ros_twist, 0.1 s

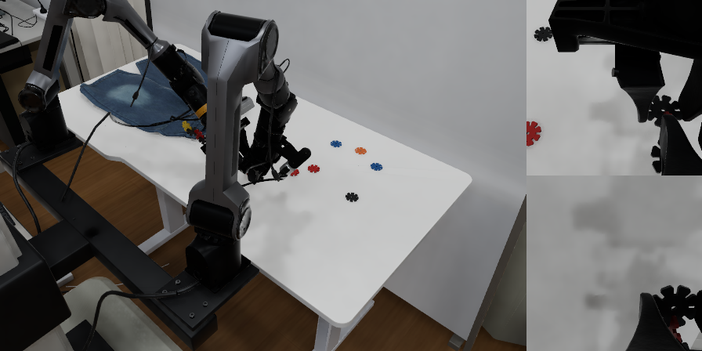R 243 -167 100, -3 22 -98, -100 -8 2, 31. L 237 -130 128, 5 -76 -65, -100 -7 1, 19. Camera -344 -717 794, 56 51 -66, 67 -74 0

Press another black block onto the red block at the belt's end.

right_twist: {linear: {x: 0.002, y: -0.004, z: 0.000}, angular: {x: 0.00, y: 0.00, z: 0.00}}
right_gripper: {position: 0.000}
left_twist: {linear: {x: 0.002, y: -0.021, z: -0.020}, angular: {x: 0.00, y: 0.00, z: 0.00}}
left_gripper: {position: 0.020}
